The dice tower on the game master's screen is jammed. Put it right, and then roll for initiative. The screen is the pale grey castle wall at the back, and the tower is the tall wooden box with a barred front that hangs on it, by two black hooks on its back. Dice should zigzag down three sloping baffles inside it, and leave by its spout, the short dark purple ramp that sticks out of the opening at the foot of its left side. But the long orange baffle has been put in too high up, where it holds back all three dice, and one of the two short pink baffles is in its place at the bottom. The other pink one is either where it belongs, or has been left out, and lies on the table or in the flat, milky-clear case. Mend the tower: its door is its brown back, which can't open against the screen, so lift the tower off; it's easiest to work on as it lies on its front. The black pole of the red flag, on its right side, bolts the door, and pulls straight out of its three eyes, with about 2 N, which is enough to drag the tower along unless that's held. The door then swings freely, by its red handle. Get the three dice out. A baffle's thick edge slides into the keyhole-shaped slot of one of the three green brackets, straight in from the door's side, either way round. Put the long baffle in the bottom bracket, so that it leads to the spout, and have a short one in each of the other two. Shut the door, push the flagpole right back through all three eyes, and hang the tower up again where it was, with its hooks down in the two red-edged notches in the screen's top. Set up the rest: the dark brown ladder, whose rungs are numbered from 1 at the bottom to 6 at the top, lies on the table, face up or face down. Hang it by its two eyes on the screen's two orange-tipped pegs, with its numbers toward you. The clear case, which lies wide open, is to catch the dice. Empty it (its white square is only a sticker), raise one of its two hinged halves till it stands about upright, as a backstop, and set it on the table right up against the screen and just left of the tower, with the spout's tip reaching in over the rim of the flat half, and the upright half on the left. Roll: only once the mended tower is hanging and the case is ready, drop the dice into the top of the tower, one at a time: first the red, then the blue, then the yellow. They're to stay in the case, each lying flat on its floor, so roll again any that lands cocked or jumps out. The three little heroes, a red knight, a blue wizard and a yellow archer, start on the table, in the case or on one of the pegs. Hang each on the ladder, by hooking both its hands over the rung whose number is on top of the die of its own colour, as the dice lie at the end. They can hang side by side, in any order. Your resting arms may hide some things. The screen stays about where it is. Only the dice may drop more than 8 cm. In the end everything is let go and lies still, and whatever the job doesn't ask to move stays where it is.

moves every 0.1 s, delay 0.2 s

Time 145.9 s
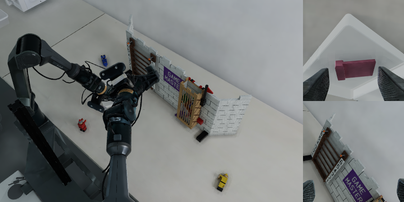C552 R493660398516531594584446503100 L457750447521589541411501545060

L499504500
L499503500
L499502500
L499502500
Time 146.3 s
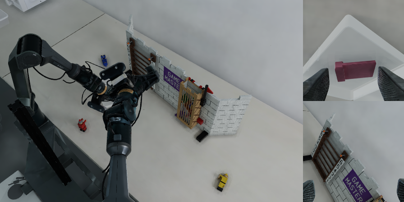C552 R493660398516531594584446503100 L457751447521589541411500545060

L498502500
L498502500
L498502500
L498502499
L498502499
L498502500
L498502500
L498501500
L499501499500500500495
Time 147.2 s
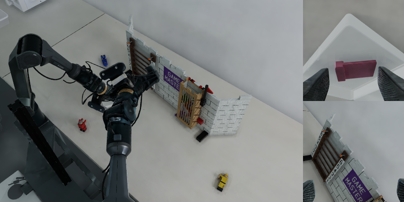C552 R493660398516531594584446503100 L457751447521589541411500545060

L499502499500500500495
L498501500500500500490
L497501500500499501490
L497501500500500501490
L497501500500499501490
